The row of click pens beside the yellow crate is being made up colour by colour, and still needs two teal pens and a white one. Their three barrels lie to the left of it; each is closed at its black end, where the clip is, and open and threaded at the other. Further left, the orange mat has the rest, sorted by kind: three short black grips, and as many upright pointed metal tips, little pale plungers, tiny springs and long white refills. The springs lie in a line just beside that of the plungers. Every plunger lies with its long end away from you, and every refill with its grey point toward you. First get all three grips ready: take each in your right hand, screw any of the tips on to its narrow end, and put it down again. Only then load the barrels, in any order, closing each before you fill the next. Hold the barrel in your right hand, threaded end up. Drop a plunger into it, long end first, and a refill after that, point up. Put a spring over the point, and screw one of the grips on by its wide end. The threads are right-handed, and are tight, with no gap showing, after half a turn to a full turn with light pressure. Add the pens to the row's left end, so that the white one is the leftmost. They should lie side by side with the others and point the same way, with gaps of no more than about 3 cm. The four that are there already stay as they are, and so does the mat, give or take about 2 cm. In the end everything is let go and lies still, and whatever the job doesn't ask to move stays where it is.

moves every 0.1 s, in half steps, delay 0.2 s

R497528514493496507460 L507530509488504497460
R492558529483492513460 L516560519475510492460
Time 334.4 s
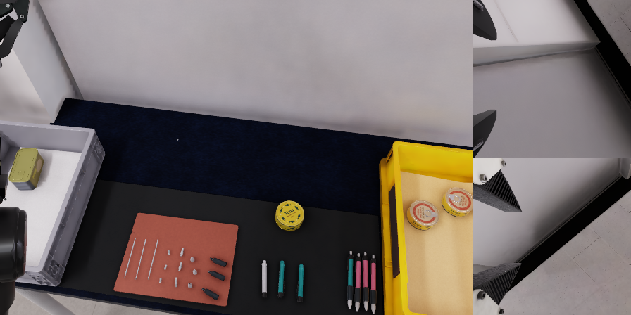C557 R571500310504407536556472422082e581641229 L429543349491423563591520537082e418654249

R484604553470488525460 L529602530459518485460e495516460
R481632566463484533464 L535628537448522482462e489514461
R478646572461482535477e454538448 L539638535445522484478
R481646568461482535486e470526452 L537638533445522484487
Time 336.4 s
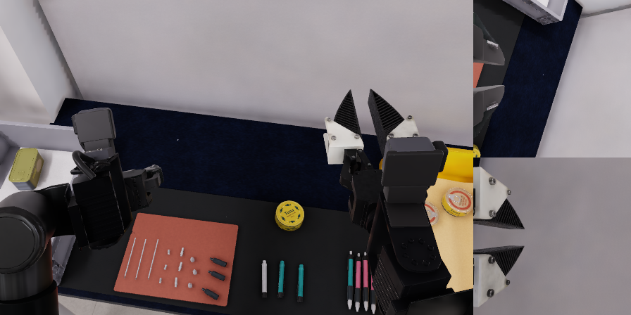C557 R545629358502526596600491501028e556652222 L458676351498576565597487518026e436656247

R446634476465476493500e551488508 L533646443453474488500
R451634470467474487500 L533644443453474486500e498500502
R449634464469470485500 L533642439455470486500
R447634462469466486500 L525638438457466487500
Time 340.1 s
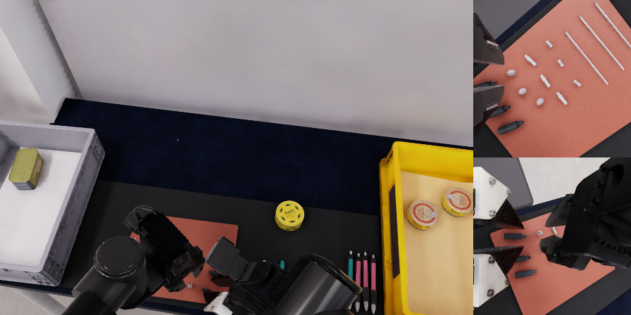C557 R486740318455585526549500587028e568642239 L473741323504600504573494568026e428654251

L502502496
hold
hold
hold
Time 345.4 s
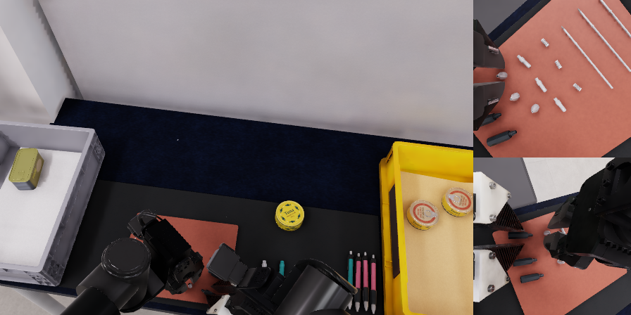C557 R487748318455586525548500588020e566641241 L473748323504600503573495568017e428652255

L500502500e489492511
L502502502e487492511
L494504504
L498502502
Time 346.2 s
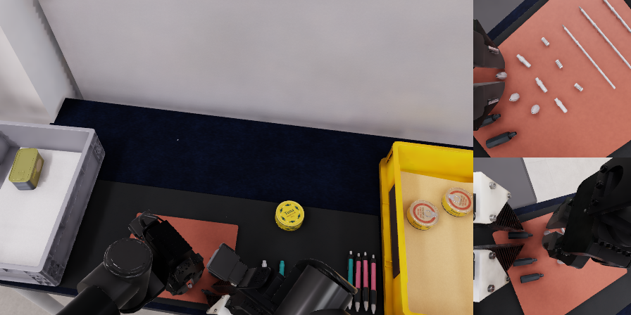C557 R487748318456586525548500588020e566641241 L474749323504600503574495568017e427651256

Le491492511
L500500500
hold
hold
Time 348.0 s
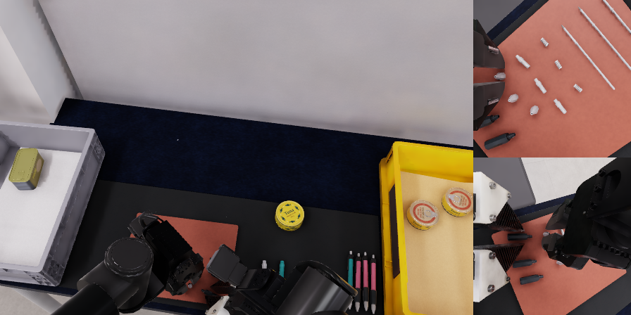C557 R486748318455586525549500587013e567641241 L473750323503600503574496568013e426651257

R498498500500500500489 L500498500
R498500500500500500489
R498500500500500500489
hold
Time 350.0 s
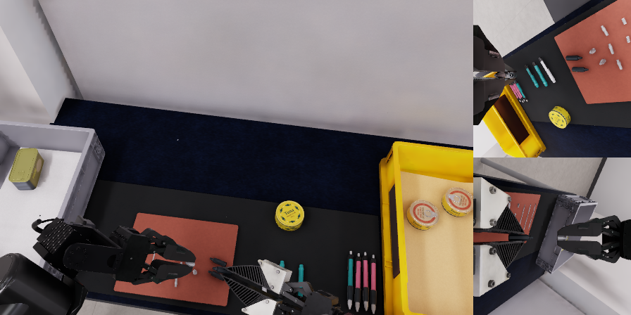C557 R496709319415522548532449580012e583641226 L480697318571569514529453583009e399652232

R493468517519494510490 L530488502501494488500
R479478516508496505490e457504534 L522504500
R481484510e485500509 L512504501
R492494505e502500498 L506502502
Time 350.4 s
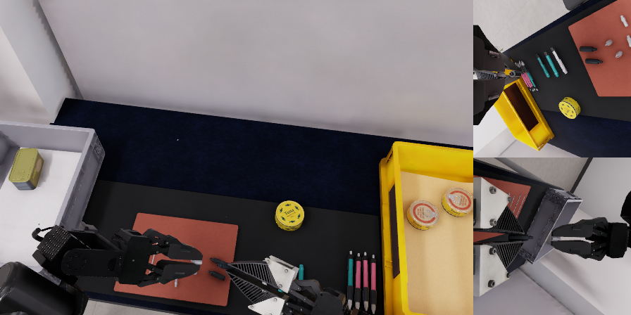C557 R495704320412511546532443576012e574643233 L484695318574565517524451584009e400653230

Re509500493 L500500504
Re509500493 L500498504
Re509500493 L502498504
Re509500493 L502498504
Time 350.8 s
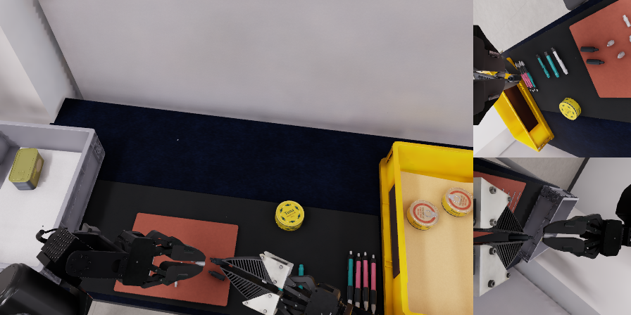C557 R494703321412510546532443575012e572643234 L485695318574565516524451584009e401654230

Re509500493
Re509500493
Re509500493
Re509500493
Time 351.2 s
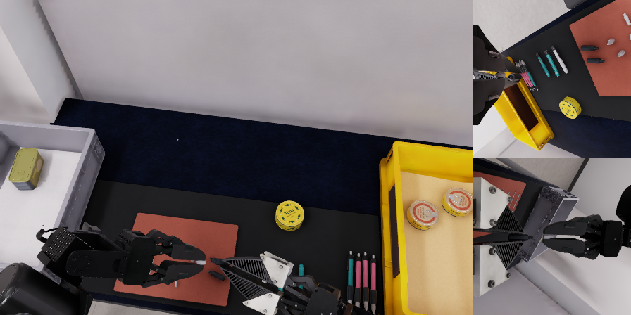C557 R495703320412511546532443575012e572643234 L485695318575565517524451584009e401654230

Re509500493
Re507500493 L502504502500500500491
Re507500493 L506506505500500500491
Re507500493 L510508505500502500492
Re507500493 L510506505
Re507500493 L508506503
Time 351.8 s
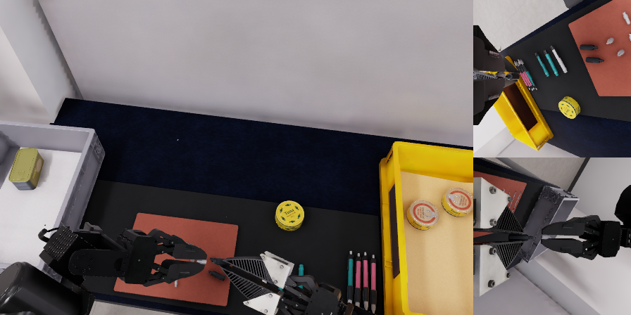C557 R495703321412511546532443575012e572643234 L486696319575565516524451584009e402654231

Re507500493 L506504502
Re507500493
Re507500493
Re507500493
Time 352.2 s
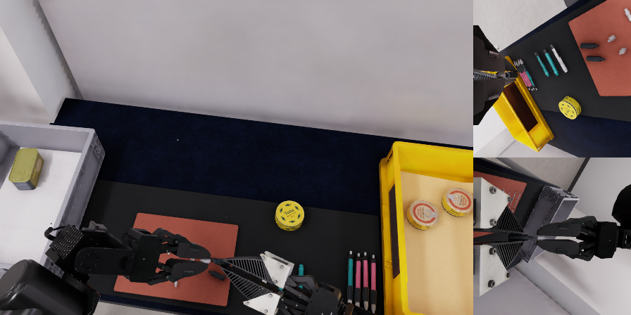C557 R495703321412511546532443575012e572643234 L487697320575565516524451584009e403654232

Re507500493
Re507500493 L504502500
Re507500493 L508504499
Re507500493 L508504499
Re507500493 L506504502
Re507500493 L504504502
Re507500493 L504504502
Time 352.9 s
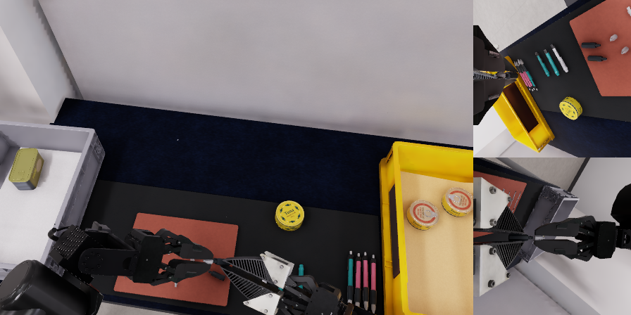C557 R495703321412511546532443575012e572643234 L488698320575565516524451584009e403654232

Re507500493 L504504502
Re507500493 L504504502
Re507500493 L506504500
Re507500493 L506504500
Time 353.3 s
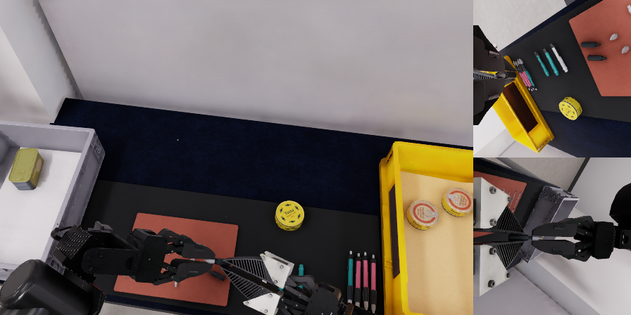C557 R495703321412511546532443575012e572643234 L489698320575565516524451584009e404655233

Re507500493 L506504500
Re507500493 L506504502
Re507500493 L504504500
R498498496 L500500500
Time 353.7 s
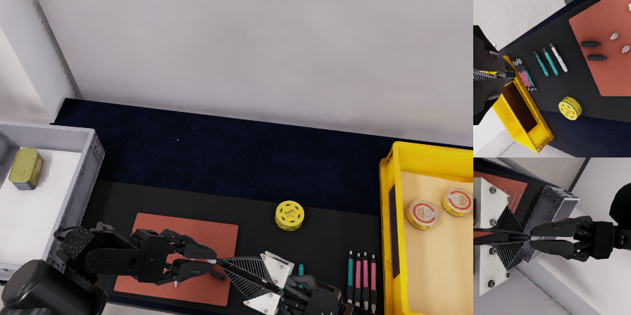C557 R495703321412511546532443575012e572643234 L490699320574565516524451584009e404655233

R498498496
R498498496
R496498498
R496498498
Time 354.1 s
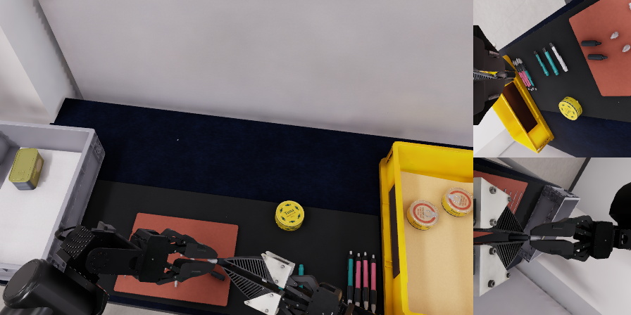C557 R495703321412511546532443575012e572643234 L490699320575565516524451584009e405655233

Re507500493
hold
hold
L502500500514512503492
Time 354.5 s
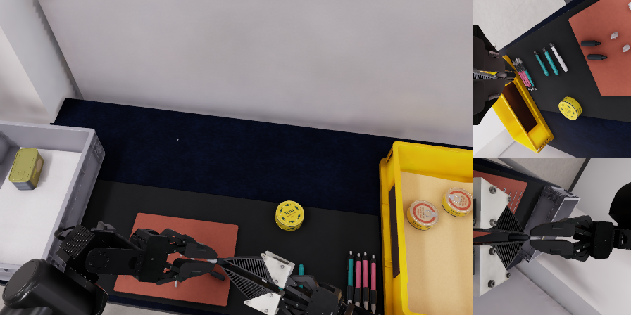C557 R495703321412511546532443575012e572643234 L490699320575565516524451584009e404654234

L500500500529524506492
L500500500543536509492
L500502500551544512492
L500502498553548514492
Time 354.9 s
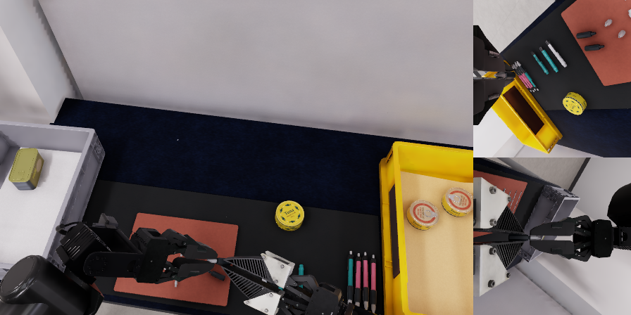C557 R495703321412511546533443575012e572643234 L490699320575564517542435563009e401652238

L498500500553548514492
L498500500553548512492
L498498500553548512492
L498498500553546512492
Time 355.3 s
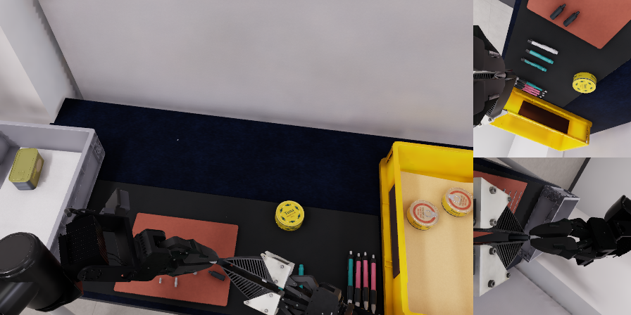C557 R495703321412511546532443575012e572643234 L490699320575564516563423515009e397646246

L498498502555546512492
L500498500555546512492
L500496500555548514492
L500496500555548514492
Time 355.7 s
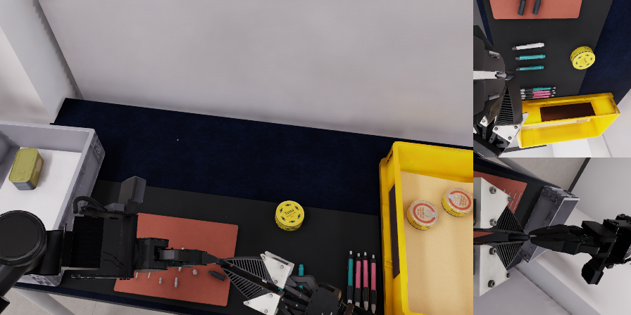C557 R495703321412511546532443575012e572643234 L490699320575564517565431470009e393642250

L500496502557548513492
L502500502557546513492
L502500502557546511492
L502500500555548512492
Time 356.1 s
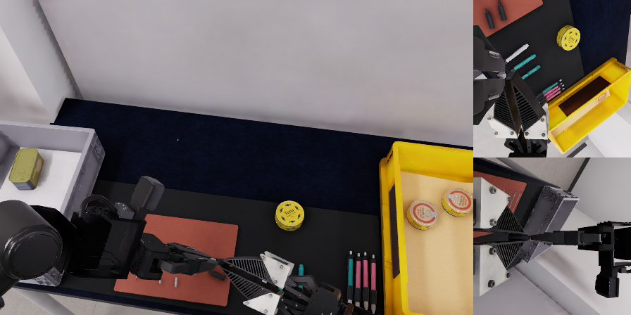C557 R495703321412511546532443575012e572643234 L490699320575564516549463421009e388636253

L500498498555548514492
L500498498555546514492e484486495
L500498498555546512492e488490495
L500500500555546510492
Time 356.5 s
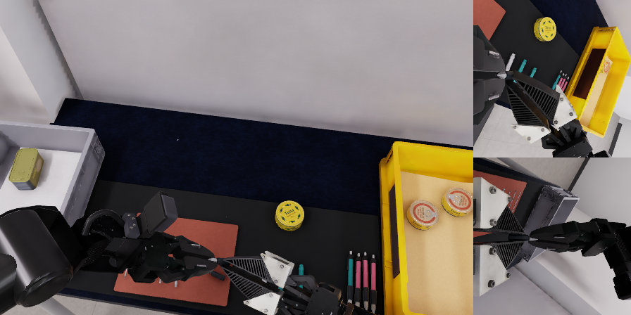C557 R495702321412510546533443575012e572643234 L490699320575564516519503402009e384632253

R500504500 L498500500553546512492
R502504500 L498500500553546512492
Re505500494 L498500500555548512492
R500504500e507500493 L498500500555548512492
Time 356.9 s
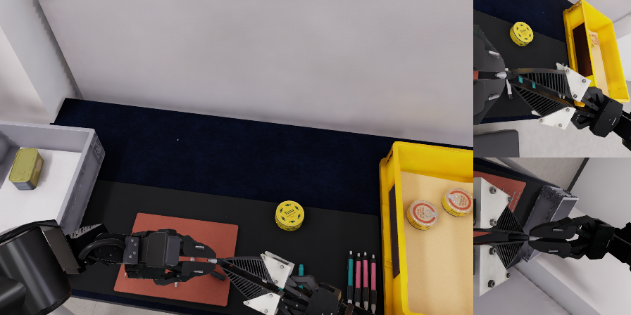C557 R495702320412510546533443575012e572643234 L490699320575564516488537408009e383630253

Re507500493 L498500502553546512492
R502502502 L502500504553546510492
R504502502 L506502503555546510492
R504502502 L504500504555546512492
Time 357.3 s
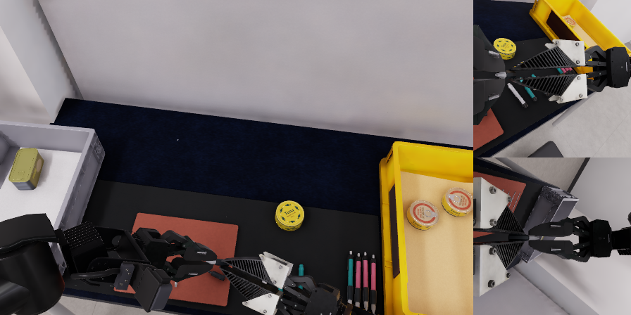C557 R494703320412511546532443575012e572643234 L490699320575564516455566440009e383628256

Re507500493 L504500504553546512492
Re509500493 L506500505553546512492
Re509500493 L506502505553546510492
R498496500e509500493 L504500504553546510492
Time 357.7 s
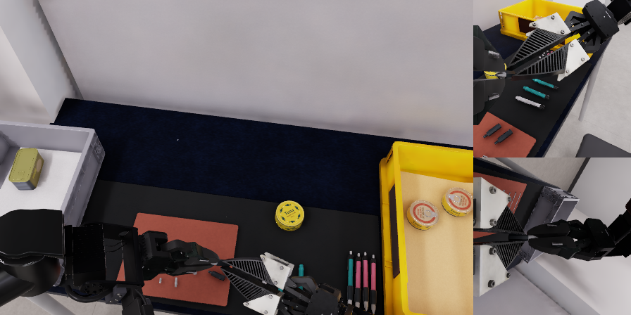C557 R495704320412511546532443575012e572643234 L491700320575564516435576496009e385626260

R498496500e509500491 L502498502553546512492
R498494498 L502496500555546512492
R496494496e509500491 L500496500555548512492
R494496498e511500491 L500496500553546512492
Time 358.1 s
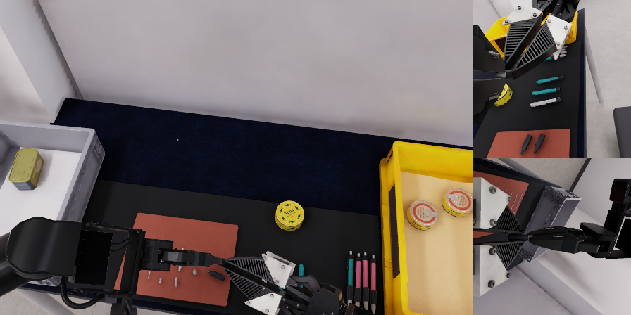C557 R495704321412511546532443575012e572643234 L491700321575564516437562547009e385623263

R496496496 L502498498553546512492
R498496496e507500493 L500498498555546512492
R498496496 L500496498555548512492
R498498496 L500496496553548512492
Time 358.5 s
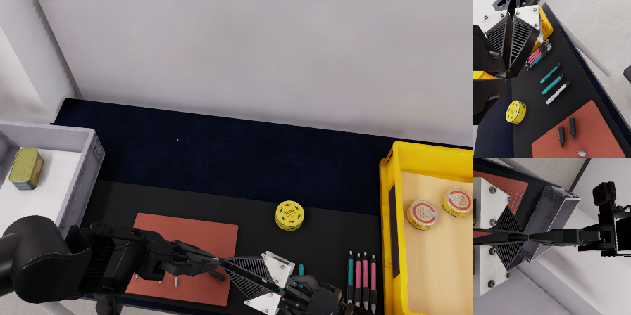C557 R495703321412511546532443575012e572643234 L491700321575565516453534581009e384621264

R498498496 L500498498553546512492e491500493
Re507500493 L498498500555546512492e493502491
L498498498555546510492
R498502496 L500500500500500500492
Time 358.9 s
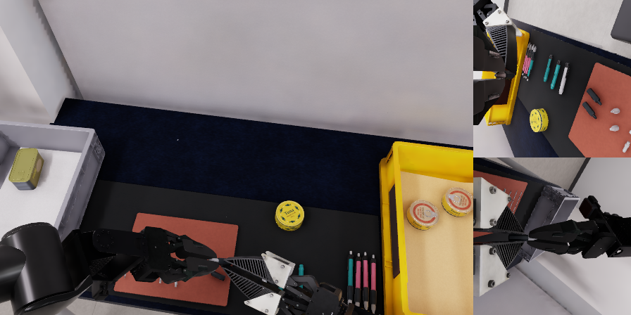C557 R495703321412511546533443575012e572643234 L491699321575565516489489599009e383620263

L500500500500500500492
L500498504516512503492
L500500500508506501492
hold
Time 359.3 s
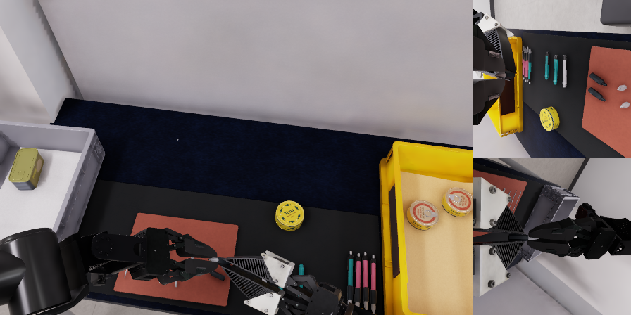C557 R495703321412511546533443575012e572643234 L491699321575564516493484598009e382620262

Re507502493
Re507500493
Re507502493
R500500498500500500515e509500493
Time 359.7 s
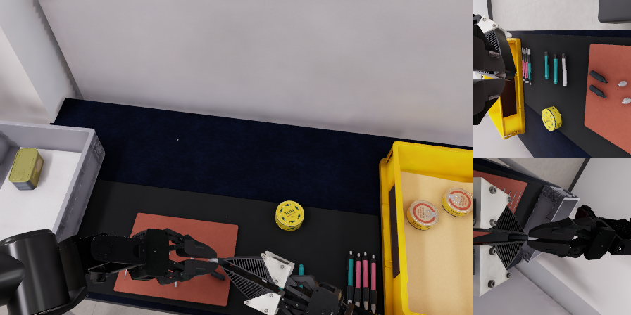C557 R495703321412511546532443575012e572643234 L491699320575565516493484598009e382620262

R500500500500500500515e509500493
R502500500500500500514
R511506507498504498507e509500493
R522502500e523498484 L498496498482484495492
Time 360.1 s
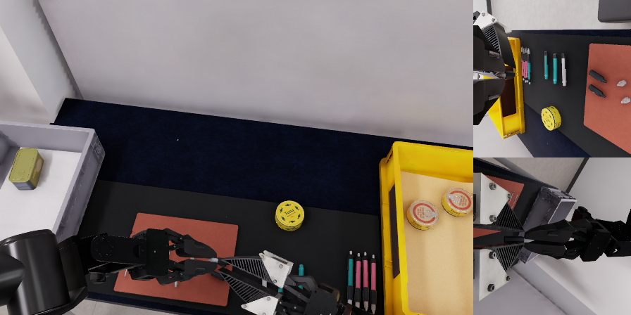C557 R494703320411510545532443576024e573643233 L491700321574565516493483598009e382620262

R535498489 L494496498463468491492
R547516488489506493500 L488494497441450487492
R550526492481508486500 L482494497422434484492
R545536490472512478500 L482498499418428485492
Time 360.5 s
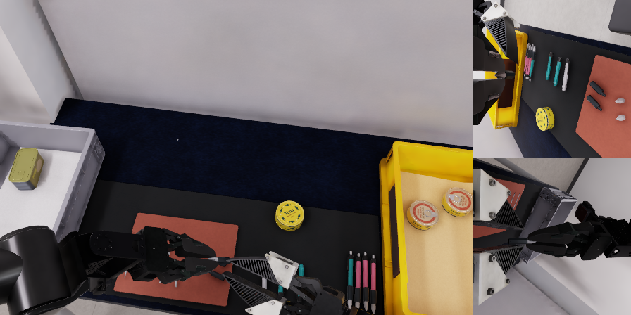C557 R497703319412513546532444577025e580641229 L490699320575564516471511595009e382620262

R542548495464516473500 L482506499420426484492
R524556498455516468500 L484520495422422484492
R514560505453518466500 L483532491425420488492
R502528506470510478500 L489526493457454493492
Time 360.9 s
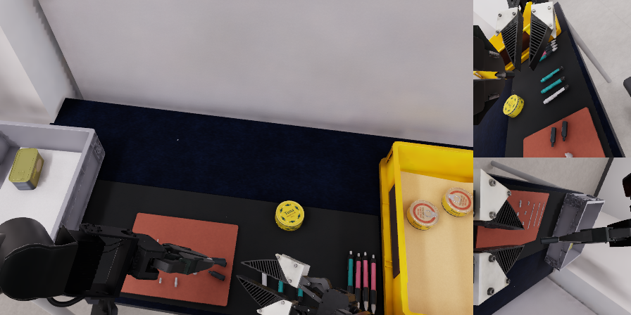C557 R505717320425546548532462587025e594636221 L487699320573566520432565535009e382623259

R497526512468512477500 L491526491459454491492
R508558519453520466500 L491530491437430487492
R492546523453518466500 L488542481428418482492
R478528530462514473500 L490540481432416479492
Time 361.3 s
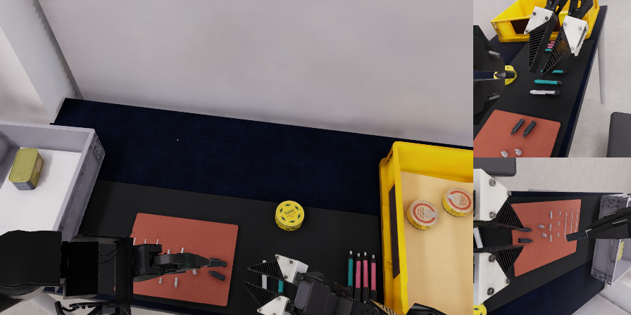C557 R509728320441570540537479591025e594633225 L485704319569568524433573485009e381627254

R478512528474508482500 L490542477432414479492
R482506522485506489500 L494538478434414477492e515552441
R489500513494502495500e474504520 L494536478436414473492e525558436
R494498502 L492534481439412469492
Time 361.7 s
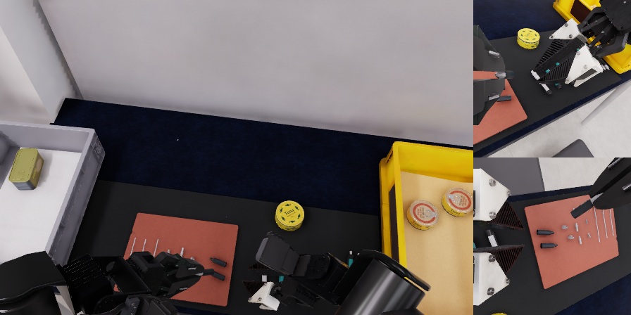C557 R507733324455585527541493591025e585634238 L482713316562572532483551416009e383637242

L489534487441410469492
R503504494 L489534485443410467492
R504502496 L487534487445408464492
R502502496 L483536487447406462492
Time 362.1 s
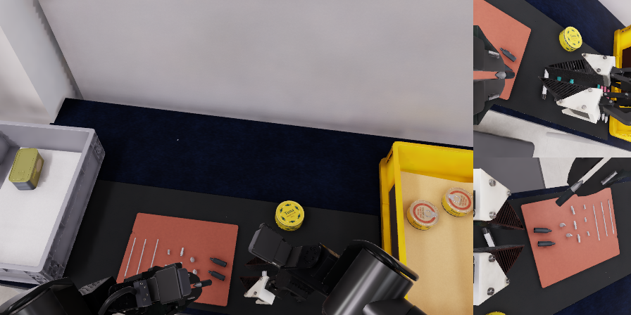C557 R506733325455585527541493591025e583634239 L481719314557573538542514410009e393648230

R502500498 L481538490449406464492
L479540490447406464492
L486540495444406480492
L490540501441406495492
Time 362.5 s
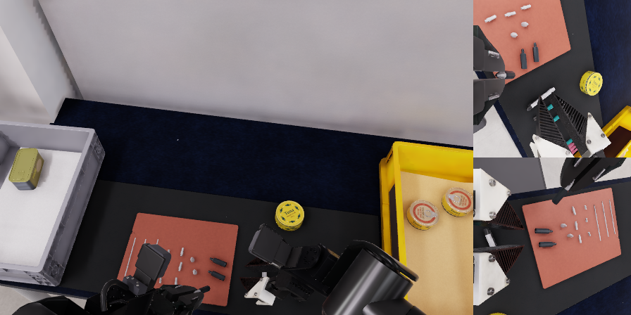C557 R506733324456586527541493591025e583634239 L480725312549574546586469458009e414659216

L511528511439412509492e562506573
L497540516424406526492e534498618
L513544507412404527492e532488650
L518552495402402530492e538474675
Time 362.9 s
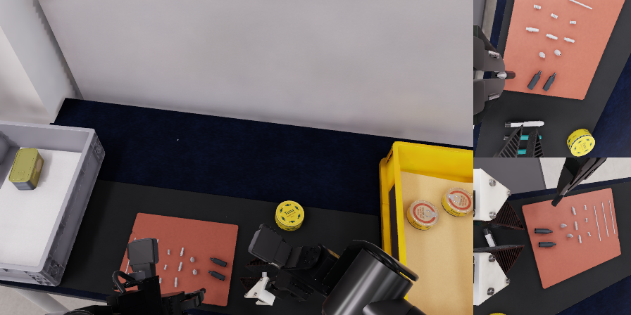C557 R506733324456586527541493591025e583634239 L480731316522589539592467523009e435661222

L510558479414422527492e535470654
L500552476440450523492e525468614
L493532493477484512492
L492520497494500504492
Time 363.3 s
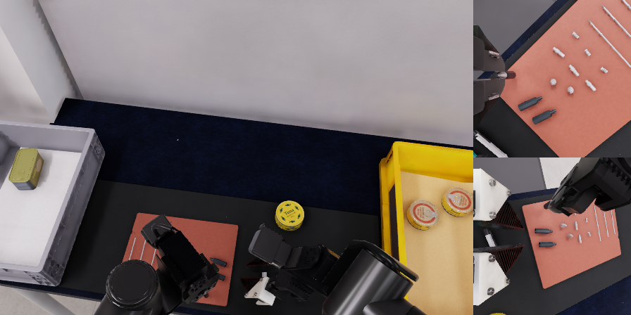C557 R506733324456586527541493591025e583634239 L483739315502600502574497567009e439659239

L496510498
L498504498e488500505
Le488500503
L496502498
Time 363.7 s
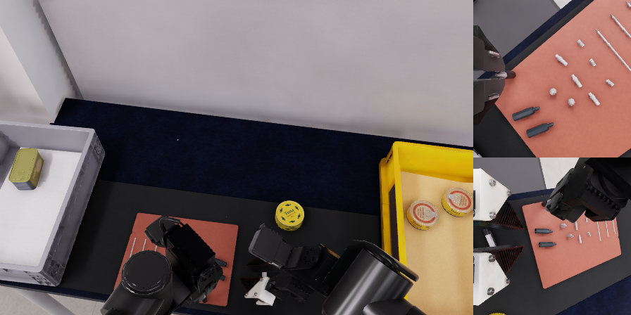C557 R506733324456586527541493591025e583634239 L483741315500600500574500567009e439657245

L496502498
L496502498
L496502498
L496502498
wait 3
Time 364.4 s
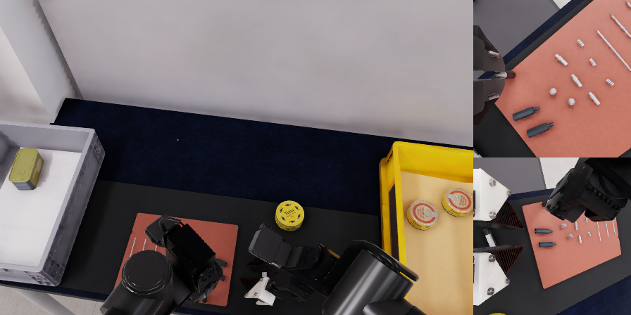C557 R506733324456586527541493591025e583634239 L483741315500600500574500567009e439657245

hold
L500500500500498500518
L500500500500498500518
L502500498500500500515
L502496500500500500507e475496514
L502482502e467496515
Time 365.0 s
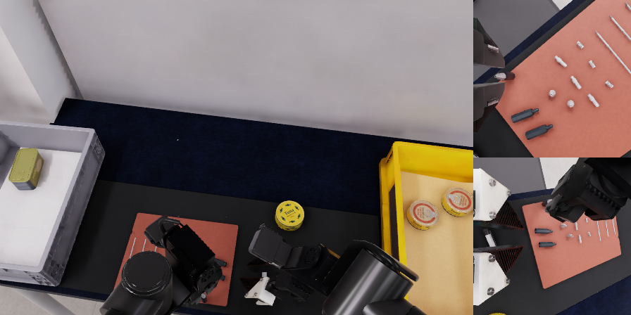C557 R506733324456586527541493591025e583634239 L482741315499600500574500568023e438657245

L499466508
R482504505498500502500 L498466528504502496500
R463506509496500502500 L484474553503500494500
R435512515494500504500 L472492571503498494500e469470561
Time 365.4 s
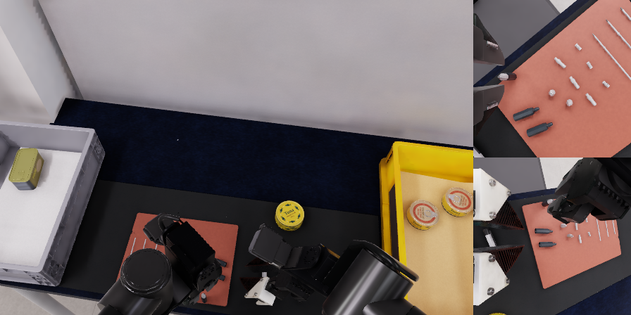C557 R506734325456586526542494591025e580635241 L481736318500600501574499567025e433655250

R417518519493500507500 L472508573503498494500e471464567
R423524516494498504500 L470526553
R435524513496498504500 L485532533502500500500
R459520509 L493528513
